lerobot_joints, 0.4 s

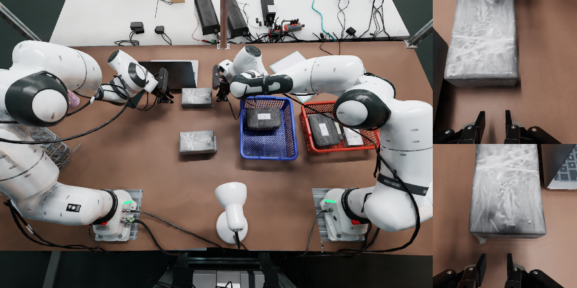R joints 22 56 25 -80 -3 146 -53, 564 37 46, 0 41 -91, 100 -1 -1, 31. L joints -8 27 -8 -121 -42 148 111, 556 303 49, 0 -44 -90, -100 -1 0, 30. Camera -11 34 933, 32 2 -95, 0 -100 -2
{"right_j1.pos": 21.8, "right_j2.pos": 55.5, "right_j3.pos": 25.3, "right_j4.pos": -79.7, "right_j5.pos": -3.3, "right_j6.pos": 146.3, "right_j7.pos": -53.1, "right_grip.pos": 35, "left_j1.pos": -7.5, "left_j2.pos": 27.2, "left_j3.pos": -8.2, "left_j4.pos": -120.8, "left_j5.pos": -41.9, "left_j6.pos": 147.8, "left_j7.pos": 110.5, "left_grip.pos": 33}

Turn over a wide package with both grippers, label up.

{"right_j1.pos": 25.0, "right_j2.pos": 58.6, "right_j3.pos": 24.5, "right_j4.pos": -74.0, "right_j5.pos": -3.7, "right_j6.pos": 144.6, "right_j7.pos": -51.5, "right_grip.pos": 34, "left_j1.pos": -8.2, "left_j2.pos": 30.6, "left_j3.pos": -8.5, "left_j4.pos": -118.0, "left_j5.pos": -42.4, "left_j6.pos": 148.7, "left_j7.pos": 110.6, "left_grip.pos": 34}
